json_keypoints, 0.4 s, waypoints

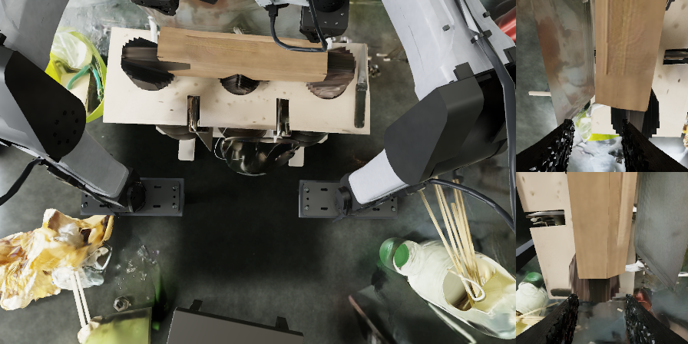R 290 -126 626, 0 -2 -100, 100 -7 0, 39. L 330 124 629, 7 -3 -100, -99 7 -7, 39. Camera -9 -17 1144, 9 -3 -100, 1 -100 3
{"right": {"points": [290.0, -122.8, 745.8, 260.5, -123.6, 625.8, 319.3, -127.9, 625.9]}, "left": {"points": [321.6, 127.7, 748.7, 300.6, 126.1, 626.9, 359.7, 121.9, 631.2]}}

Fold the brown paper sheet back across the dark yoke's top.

{"right": {"points": [288.8, -124.2, 756.9, 265.1, -127.5, 635.5, 325.2, -132.0, 638.9]}, "left": {"points": [313.3, 129.1, 754.3, 291.0, 129.3, 632.6, 351.2, 125.2, 636.6]}}
